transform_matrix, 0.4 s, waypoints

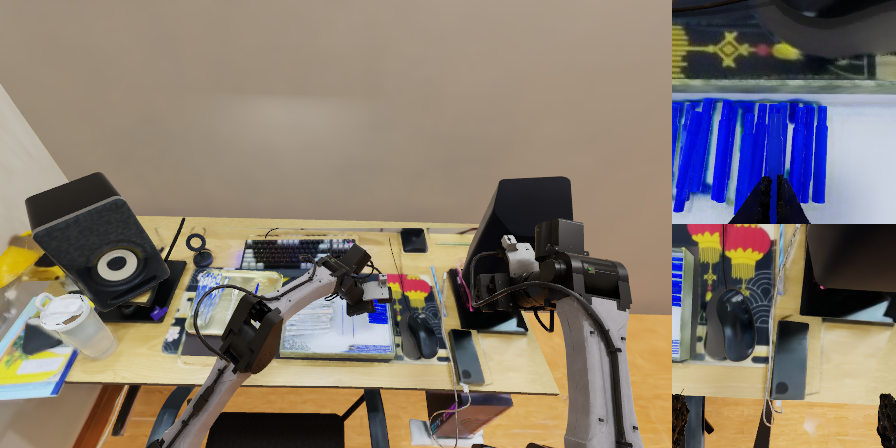R 281 -353 309, 45 0 -89, 3 -100 1, 94. L 403 -122 35, 0 -56 -83, -100 0 -1, 6. Camera -92 1 886, 70 -2 -71, 1 -100 3
right matrix: 0.893 0.026 0.450 0.281 0.027 -1.000 0.004 -0.353 0.450 0.008 -0.893 0.309; gripper: 0.094
left matrix: -0.008 -1.000 0.004 0.403 -0.831 0.005 -0.556 -0.122 0.556 -0.008 -0.831 0.035; gripper: 0.006

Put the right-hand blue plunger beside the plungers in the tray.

right matrix: 0.883 0.025 0.468 0.279 0.031 -1.000 -0.005 -0.353 0.468 0.019 -0.884 0.316
left matrix: -0.001 -1.000 -0.006 0.402 -0.824 0.004 -0.566 -0.124 0.566 0.005 -0.824 0.040; gripper: 0.000
